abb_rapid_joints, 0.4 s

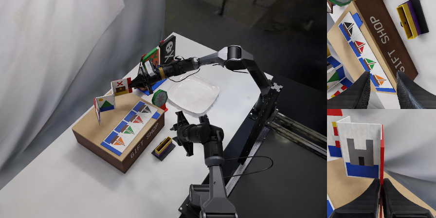R joints 27 129 -97 -59 -31 48, 517 85 227, 58 80 -17, 81 -58 4, 3. L joints -53 47 -45 29 65 59, 195 204 263, 65 -12 -75, -64 45 -62, 30. Camera -109 693 1158, 36 -49 -79, -81 -59 0
T_ROB_R: MoveAbsJ [26.8,128.7,-96.5,-58.8,-31.1,47.6], vmax, fine, tool0;
T_ROB_R: g_MoveTo 2.6;
T_ROB_L: MoveAbsJ [-53.3,47.3,-44.6,29.4,64.8,58.6], vmax, fine, tool0;
T_ROB_L: g_MoveTo 30.3;

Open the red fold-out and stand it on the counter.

T_ROB_R: MoveAbsJ [28.6,135.6,-104.0,-52.8,-27.3,45.2], vmax, fine, tool0;
T_ROB_R: g_MoveTo 0.0;
T_ROB_L: MoveAbsJ [-51.4,47.8,-44.7,28.2,62.9,51.8], vmax, fine, tool0;
T_ROB_L: g_MoveTo 35.1;
